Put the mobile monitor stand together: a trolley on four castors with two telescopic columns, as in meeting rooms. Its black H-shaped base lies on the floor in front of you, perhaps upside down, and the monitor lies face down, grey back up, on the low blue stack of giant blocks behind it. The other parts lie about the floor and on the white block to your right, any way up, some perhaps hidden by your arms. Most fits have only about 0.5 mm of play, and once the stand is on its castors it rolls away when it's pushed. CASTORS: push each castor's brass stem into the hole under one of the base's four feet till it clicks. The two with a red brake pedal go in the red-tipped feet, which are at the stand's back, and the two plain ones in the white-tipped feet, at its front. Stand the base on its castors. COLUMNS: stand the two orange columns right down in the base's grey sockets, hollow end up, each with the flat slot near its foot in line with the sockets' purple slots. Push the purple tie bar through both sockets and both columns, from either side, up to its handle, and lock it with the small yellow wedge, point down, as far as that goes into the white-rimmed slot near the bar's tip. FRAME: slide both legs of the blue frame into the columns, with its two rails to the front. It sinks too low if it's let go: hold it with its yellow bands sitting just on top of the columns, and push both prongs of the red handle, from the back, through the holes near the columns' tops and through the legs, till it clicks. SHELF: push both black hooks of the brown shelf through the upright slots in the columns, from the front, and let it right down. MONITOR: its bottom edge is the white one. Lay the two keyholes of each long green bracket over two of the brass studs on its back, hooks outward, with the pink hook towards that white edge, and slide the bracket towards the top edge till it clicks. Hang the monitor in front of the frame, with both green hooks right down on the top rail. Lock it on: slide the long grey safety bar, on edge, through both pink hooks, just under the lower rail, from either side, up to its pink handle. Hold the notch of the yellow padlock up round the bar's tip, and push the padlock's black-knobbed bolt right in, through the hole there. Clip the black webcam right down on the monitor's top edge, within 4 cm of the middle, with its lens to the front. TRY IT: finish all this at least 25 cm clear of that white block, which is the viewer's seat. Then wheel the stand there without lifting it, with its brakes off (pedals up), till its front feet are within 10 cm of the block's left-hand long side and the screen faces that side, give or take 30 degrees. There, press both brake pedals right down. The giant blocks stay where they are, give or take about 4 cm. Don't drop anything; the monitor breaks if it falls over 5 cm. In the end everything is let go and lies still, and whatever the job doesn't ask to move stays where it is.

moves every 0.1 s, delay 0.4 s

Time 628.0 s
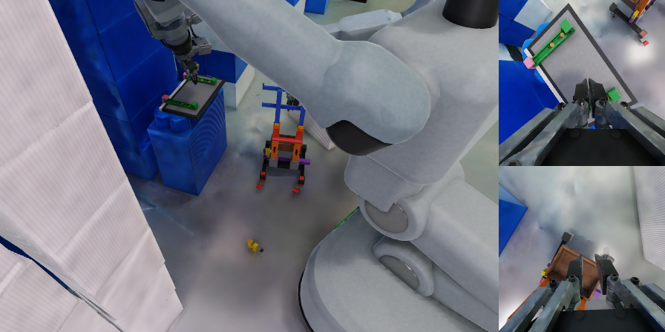C549 R539697492484598510592511536018e640601481 L457643460510593534552524418003e467529359

L471503496502507498500
L465504494502506499500e490524499
L475502497502504499500e492519499
L483500500502504498500
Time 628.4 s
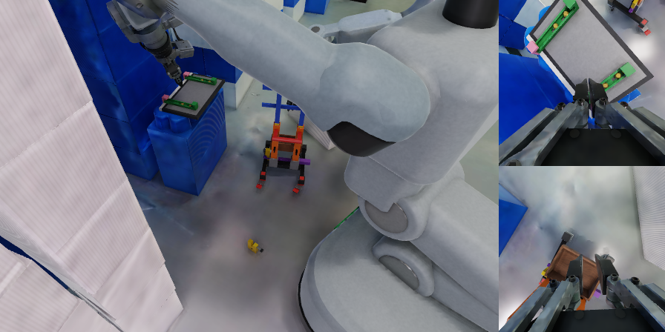C549 R539697492484598510592511536018e640601481 L445644459515593534545524414003e464535359

L484500500502504499500
L483501500502503500500
L488501500502503499500
L491501500501503499500
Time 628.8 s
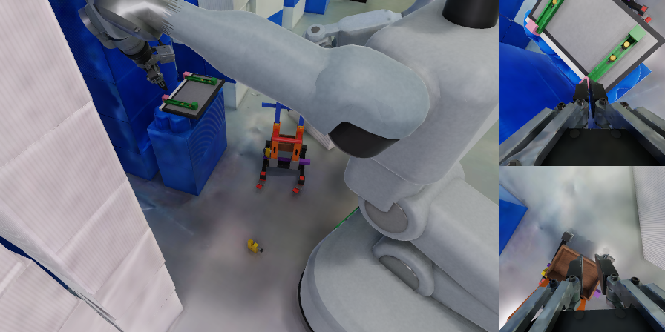C549 R539697492484598510592511536018e640601481 L434646456520592535539525412003e461542359

L493500501
L495499502501502500500
L497499502
L497500501501502499500
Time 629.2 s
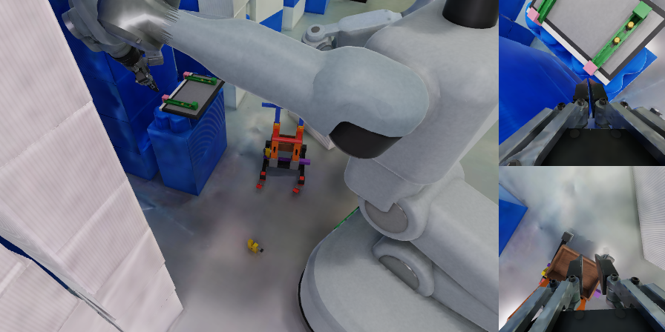C549 R539697492484598510592511536018e640601481 L427647455522591536536526411003e461546361

L497500501501503499500e498512502
L498500502
L501499503
L502499502
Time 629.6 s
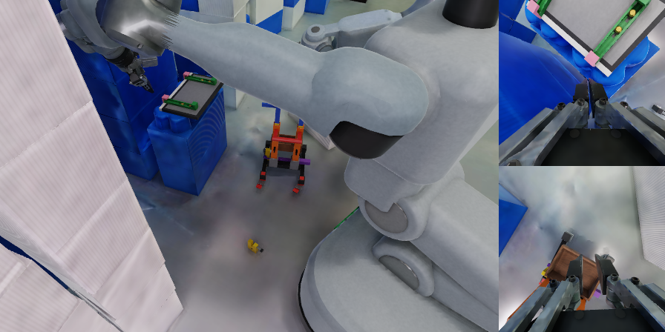C549 R539697492484598510592511536018e640601481 L424647454522591536535527410003e460549362

L503499502
L503499502
L504499502
L504499502
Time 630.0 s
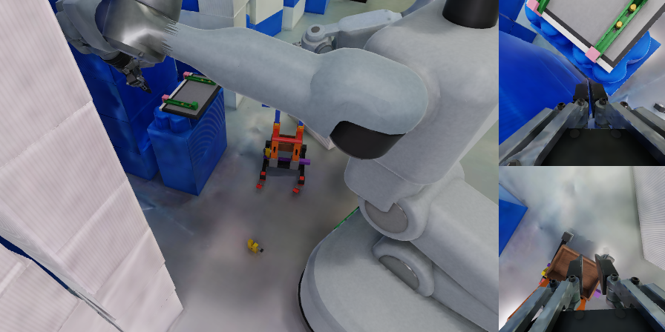C549 R539697492484598510592511536018e640601481 L423647454523590536534527410003e460551362

L504499502
L504499502
L504499502
L504499502
L504499502
L504499502
L502498502
L501498502
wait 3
R487491503501500505500e501500500
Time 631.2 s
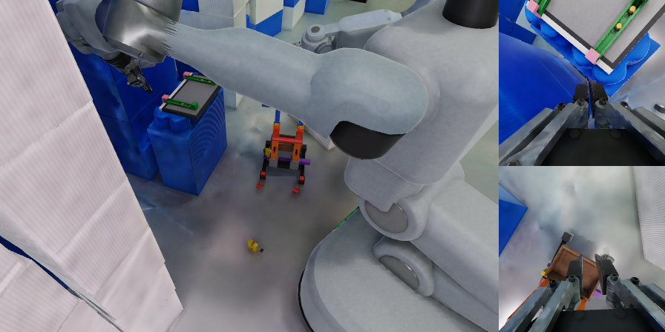C549 R539697492484598510592511536018e640601481 L424647455523590536533528410003e460551362

R454464510506499517500e502502499
R416423519513497531500e502504498
R393377520518495542500e501505498
R433413509511497528500e500503499
R441393504513495530500e501504498
R436344505521493542500e502506497
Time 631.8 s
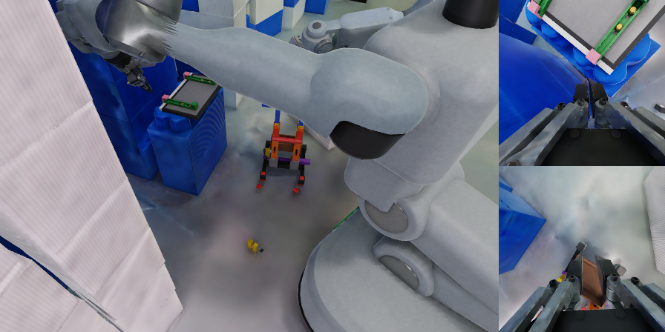C549 R521682498462590519587528540018e640601481 L424647455523590536533528410003e460551362

R458381500515495530500e501503499
R479393492513496525500e500503499
R485381489517495528500e501504498
R492395487514496524500e500503499
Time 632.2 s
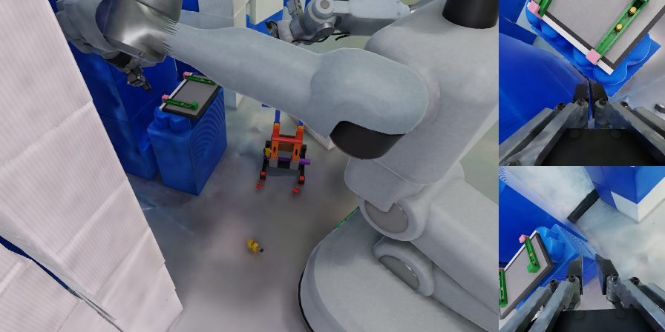C549 R490629504421551533560556557018e641603480 L424647455523590536533528410003e460551362

R499461491505498509500e500502499
R499494496
R499501498
hold
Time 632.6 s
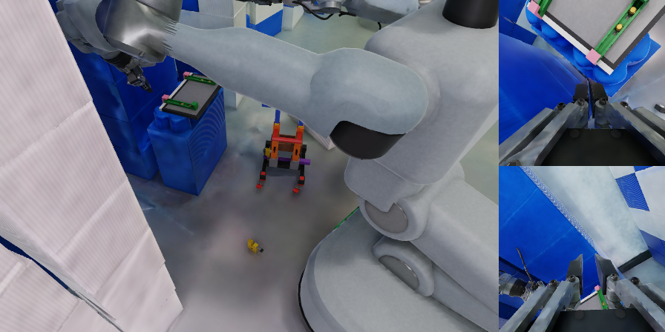C549 R484587501407514535536560572018e641604480 L424647455523590536533528410003e460551362

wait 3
R495522485497498498500e498506497
R487579447491492492500e496521491
R485641393483485485500e494539480
R492604418487489489500e496529485
R505604394484487488500e498533479
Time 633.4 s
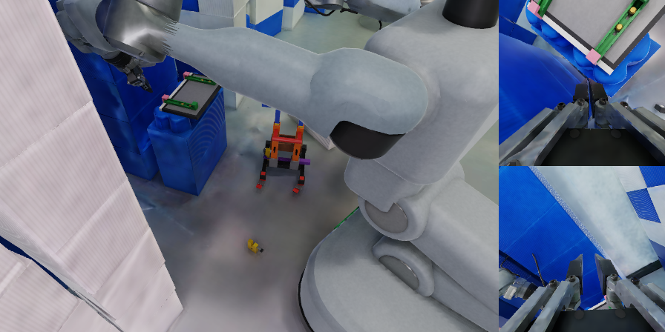C549 R484587499407513534535560572018e641607478 L424646455523590536533528410003e460551362

R519613359480485487500e499541470
R518589384483487489500e500531476
R523556406486490492500e502523479
R519537427489493495500e502518483
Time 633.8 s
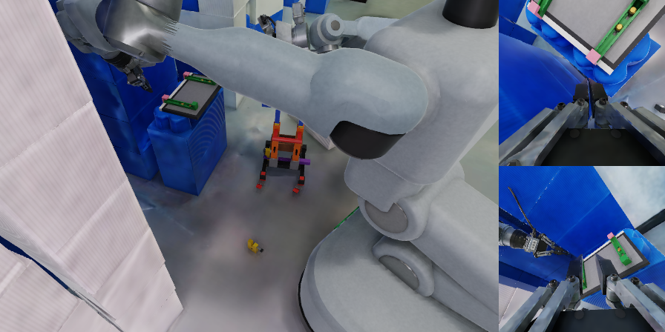C549 R480629465406531516534568565018e639618472 L424646455523590536533528410003e460551362

R516527445493494496500e502512488
R504505489
hold
hold
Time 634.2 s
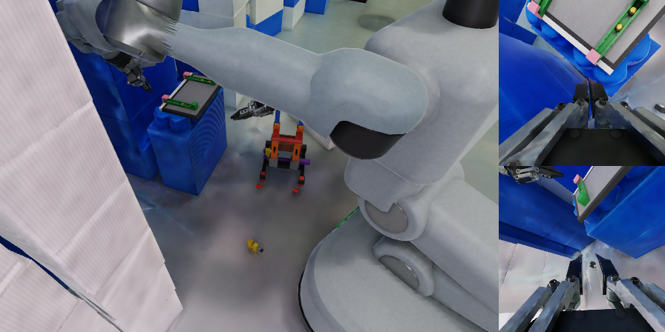C549 R488660419411545490533577554018e639628465 L424646455523590536533528410003e460551362

hold
R494497502497502502500e498504497
R477489507491508508500e493514487
R459481517485515516500e486528473
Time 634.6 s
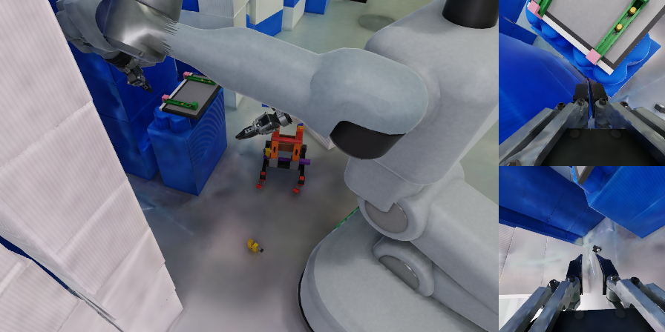C549 R489662417411545489533578554018e638631461 L424646455523590536533528410003e460551362

R452480532480522521500e482537458
R457487552479529522500e481540446
R472500566480534521500e481538438
R492515569484535518500e484532435
R510529562488533512500e487524438
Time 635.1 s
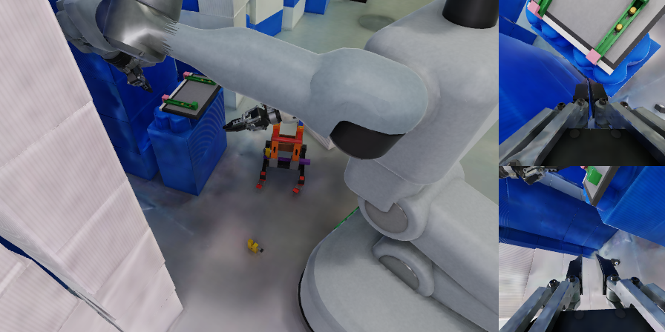C549 R474652424403523501522592532018e634639451 L424646455523590536533528410003e460551362

R519533547491527506500e491516449
R516526527495517502500e495509467
R508514510498507500500e498503486
R502505503
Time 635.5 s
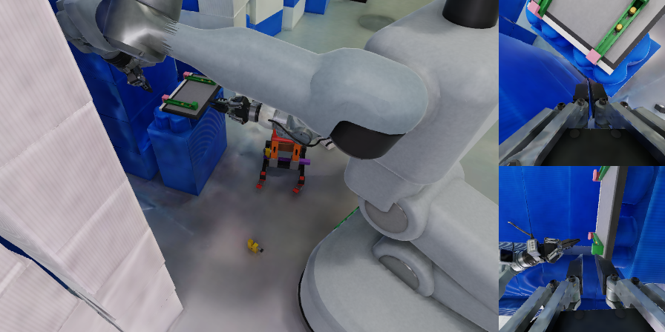C549 R469652451411499545501600504018e627652430 L424646455523590536533528410003e460551362

hold
hold
hold
R500500501500500500521
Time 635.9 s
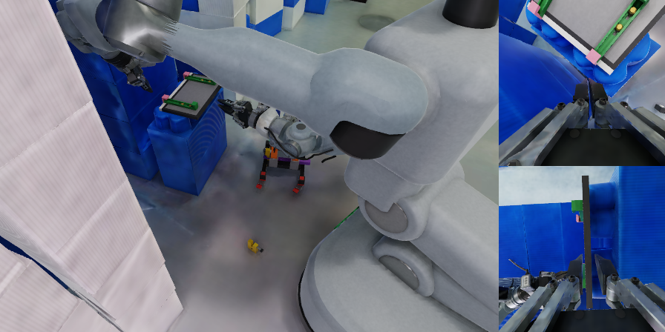C549 R473658457418500558500600500018e625655419 L424646455523590536533528410003e460551362

R500500500500500500521
R500500500500500500514
hold
hold
hold
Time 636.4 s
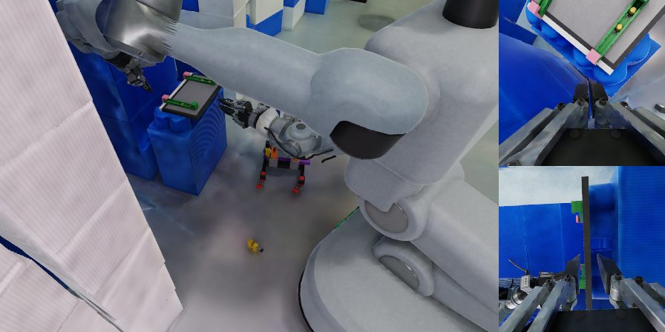C549 R473658457418500558500600500035e625655419 L424646455523590536533528410003e460551362

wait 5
R493500505 L503507503
R488499510 L505512506
R489498510 L505513504
R491500508e491502490 L503512502
R491501506e491503487 L501510502
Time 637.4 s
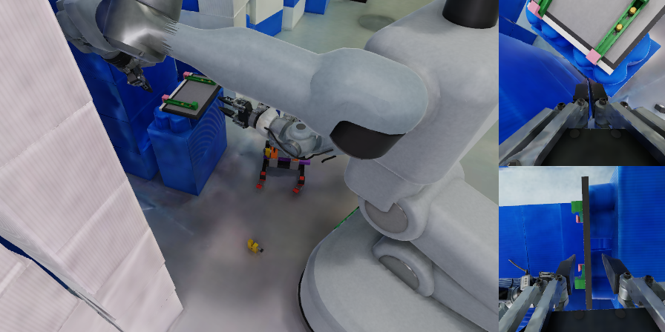C549 R472659458418500558500600499038e624655419 L424647456523590537533528410003e460551363

R494502506 L502510502
R497502505 L501507501e498509500
R495501504 L500507501e498510499
R494500504 L501506502
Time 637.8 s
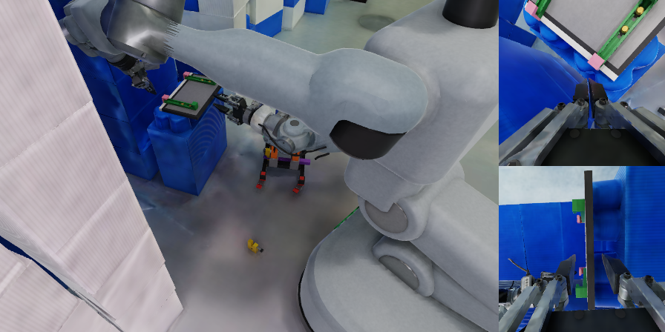C549 R467657461418499558499600500038e621655419 L426651458524590537533528410003e460553364

R493500504 L501508501
R493500505 L501508501
R496500503 L501506501
R499499501499501500462 L500503500
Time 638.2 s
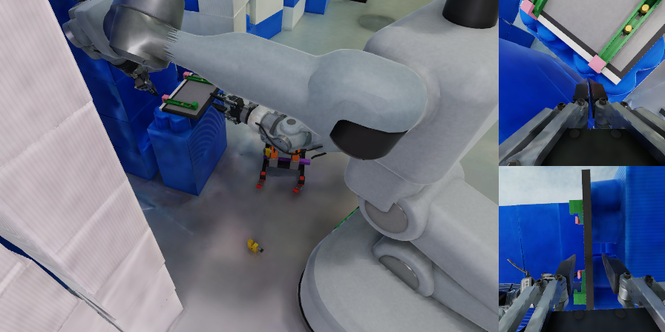C549 R466658463418500558500600500038e618656418 L427653459524590536533528410003e460556364

R500499500499501500462
R499499499500500501474
R500500500500500500490
R500500500500500500490
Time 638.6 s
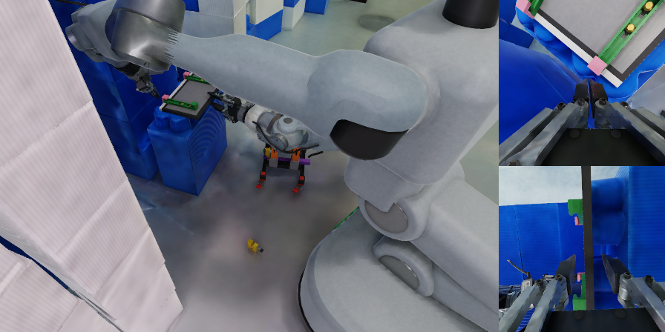C549 R464658464419500558500600499027e617655418 L427655459524590536533528410003e460557365

R500500500500500500490
hold
hold
hold
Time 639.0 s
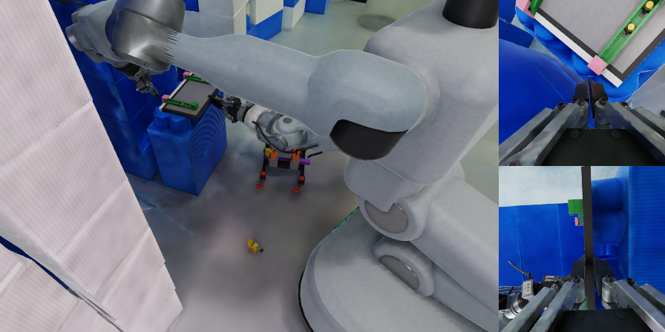C549 R464658464419500558500600499011e616655418 L427655459523590536533528410003e460557365

hold
L502500500
L504500500500501499500
L505500500
L505500500
L506500499
L505499498
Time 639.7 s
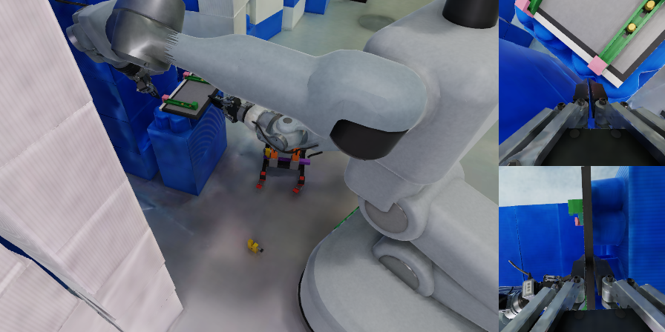C549 R464658464419500558499600499011e616655418 L428655459524590536533527410003e460557365

L504499497
L505500496
L504500496
L504500496
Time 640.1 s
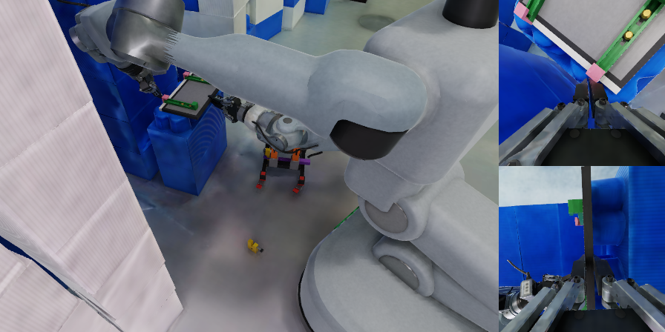C549 R464658464419500558499600499011e616655418 L430655459524590536533527410003e460556364

L506501496
L506501496e497500492
L503500497e498502494
L503500499
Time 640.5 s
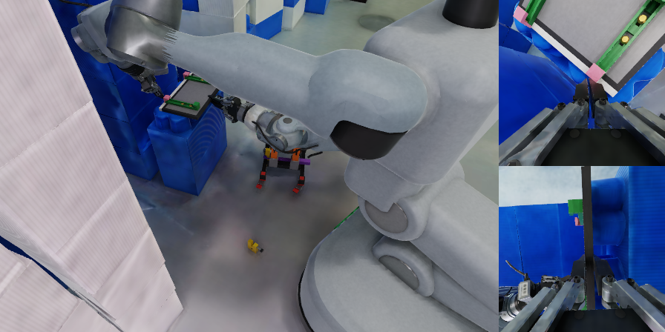C549 R464658464419500558499600499011e616655418 L431655459524590536533528410002e459555362

L503501499
L503501499
L503501499
L503501499
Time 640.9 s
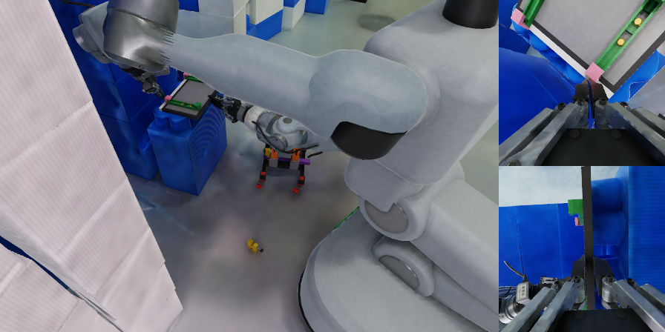C549 R464658464419500558499600499011e616655418 L432655458524590536533528410002e459554361

L503501499
L503501499
L498490498
L494480497
L495479513501496501500
L497485528501493502500
L505493536500493501500
L506498537500492501500
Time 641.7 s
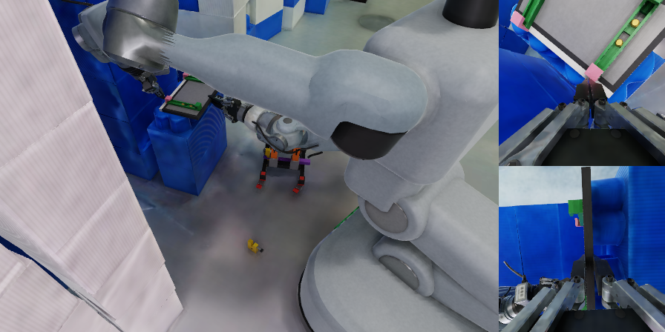C549 R464658464419500558499600499011e616655418 L432652457525590535532526409001e459554362

L504501532500493501500
L505500533501493501500e508511521
L504500535501492501500e509513522
L505499535501493500500
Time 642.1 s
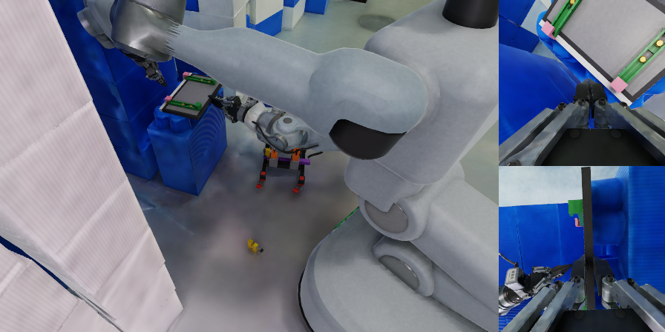C549 R464658464419500558499600499011e616655418 L434649469520591537542527413001e462554368

L504501530500494501500
L500503523500495501500
L500503518501496501500
L499503514501497501500
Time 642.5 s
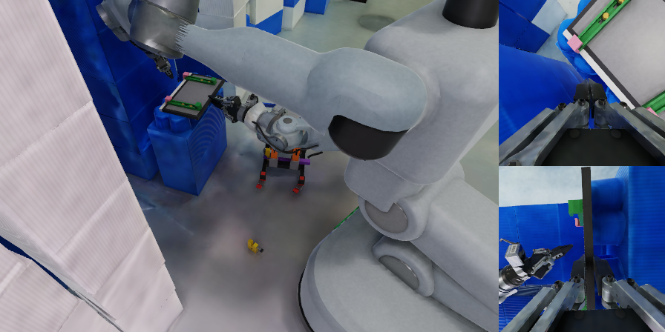C549 R464658464419500558499600499011e616655418 L437650483516591539550527417001e465557377

L498500509
L499502506
L497504505
L499506506500499500500
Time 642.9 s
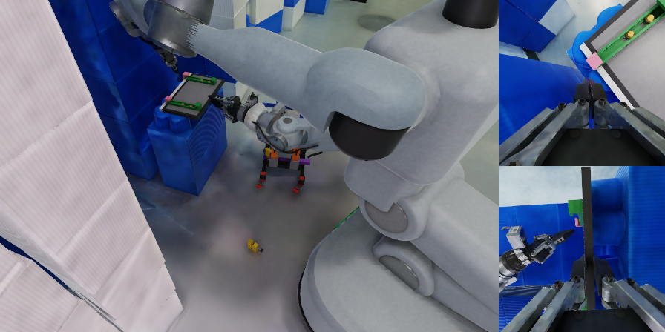C549 R464658464419500558499600499011e616655418 L439651490513591540554527420001e469561383

L499505505
L498504505e501509502
L498504505e501509501
L501502505
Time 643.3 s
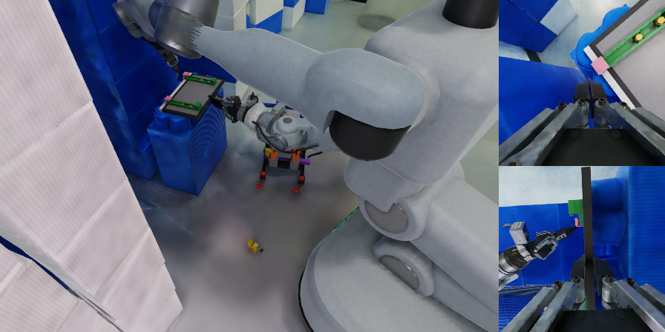C549 R464658464419500558499600499011e616655418 L439653492513591540554527420001e471564386

L499500503
L497499501
L497499501
L498499501
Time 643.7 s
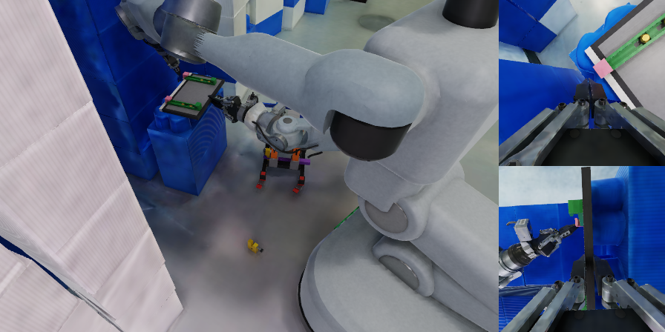C549 R464658464419500558499600499011e616655418 L440656493514591540554527420001e472567387

L498498501
L498498501
L497498501
L497498501
L498498501
L498499501
L498498501
L497498501
L497498501
L497498501
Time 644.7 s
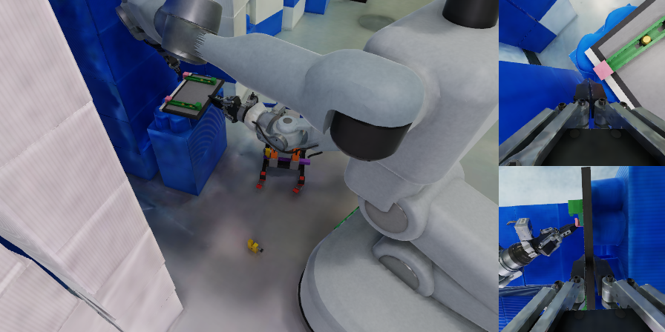C549 R464658464419500558499600499011e616655418 L440656493514591540554527420002e472567388

L497498501
L497498501
L497498501
L497498501
L497498501
L497498501
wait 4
L503501499500499500500
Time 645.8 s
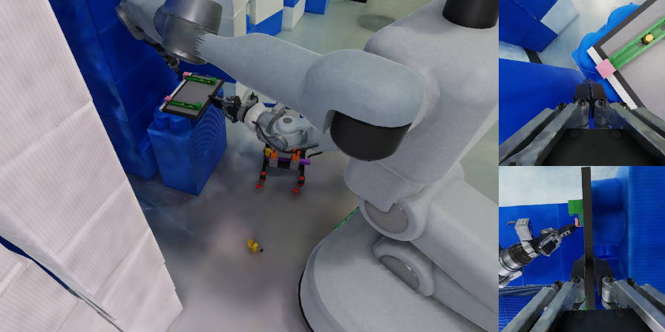C549 R464658464419500558499600499011e616655418 L439655494513591540555527421002e472567388

L504501497500498500500
L504500496
L504500496500499501500
L504500497
L505500496
L504500497
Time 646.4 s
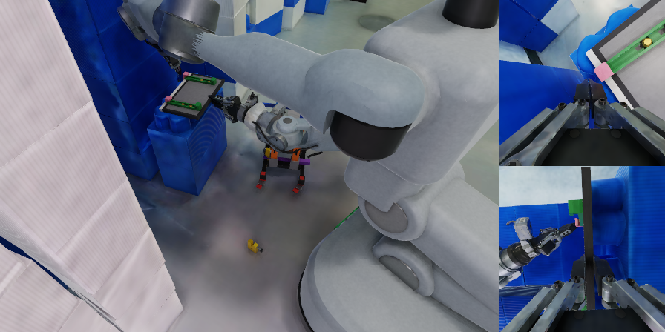C549 R464658464419500558499600499011e616655418 L440655493512591541556527422002e471565386

L503501496
L503501496
L503501497
L504501497
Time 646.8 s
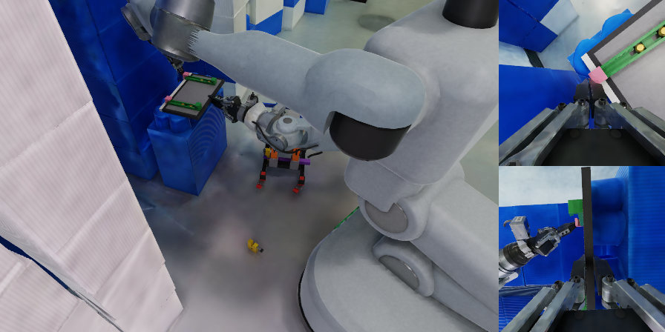C549 R464658464419500558499600499011e616655418 L442655493511591541556528422002e469563383

L505501496e495502493
L502501497e496503494
L503500500
L502501499
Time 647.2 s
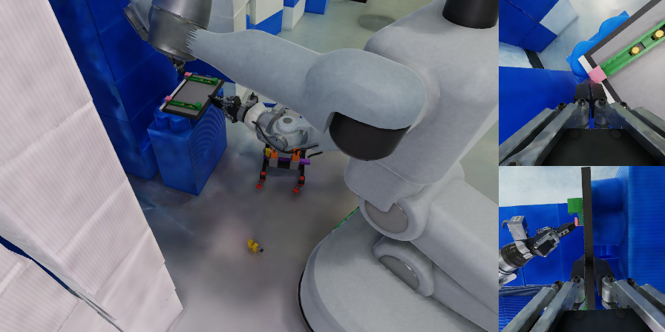C549 R464658464419500558499600499011e616655418 L444655492511591541556528422002e468562382

L501501499
L501501499
L501501499
L501501499
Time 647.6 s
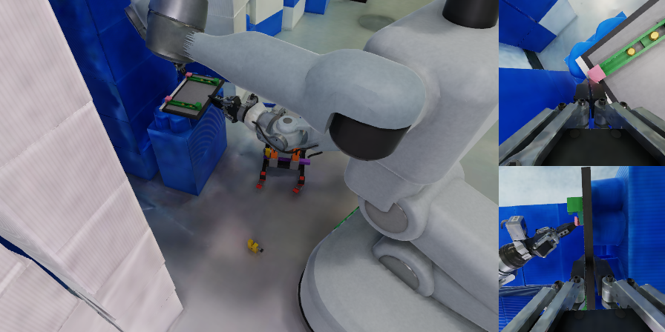C549 R464658464419500558499600499011e616655418 L444655491511591541556528422002e467561380

L501501499
L501501499
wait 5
L497488495
L493474490
L493475493
R505488498 L494486499
R510475496 L498497501
R519469492 L497497501
R525469488 L496497501
R518483491e518501489 L496497502
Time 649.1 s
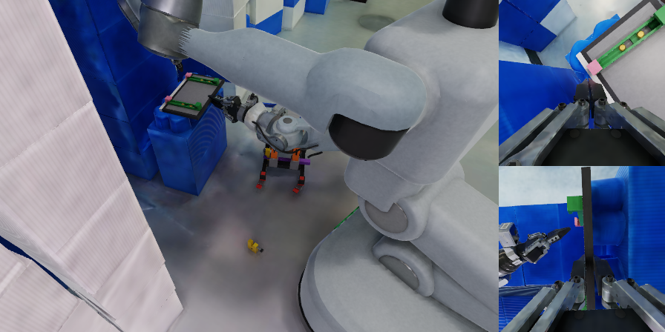C549 R465658464419501559501600498011e618655418 L443649488512591540556527422001e466559377

R518483492e519501487 L495497502
R525479493500500500490 L495497502
R527471501503498496490 L496497502
R524467508506496493490e525494515 L496497502
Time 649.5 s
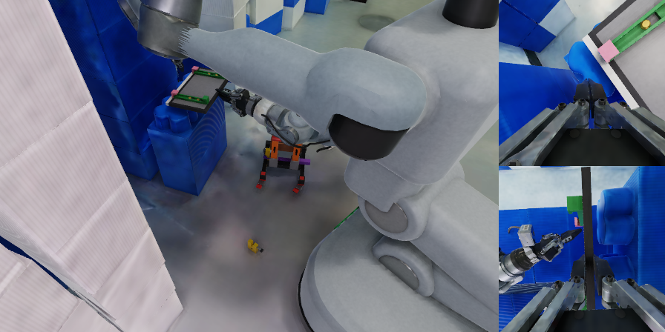C549 R472649461419501558501600499011e625655419 L443649488512591540556527422001e465558377

R513472508505497497490e514497503 L497497501
R511473513504497496490 L498498501
R513476518506495490490 L498498501
R512468521508496493490 L498499501
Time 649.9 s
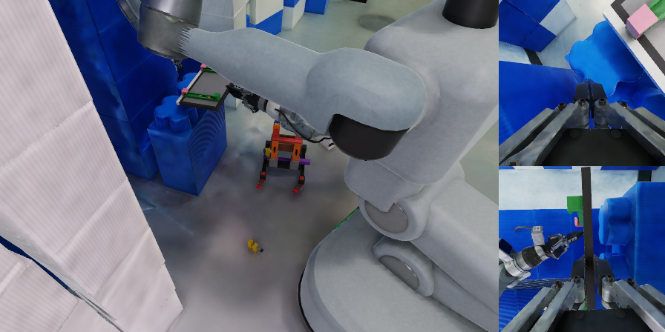C549 R482643461417506556509600502011e633654421 L443649488512591540556527422001e465558377

R511465519508496493490 L498499501
R512469519507495489490e505486532
R510469518507496493490e503489525
R511467518507496494490
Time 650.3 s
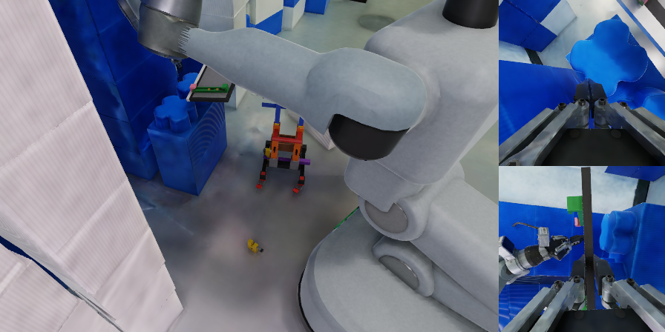C549 R486635467415512552520598509011e638650429 L442648488512591540556528422001e465558377

R514472519507494489490
R511471519507496493490
R510469519507496493490 L507494494499506504500
R513474518507494488490 L515489488498513507500
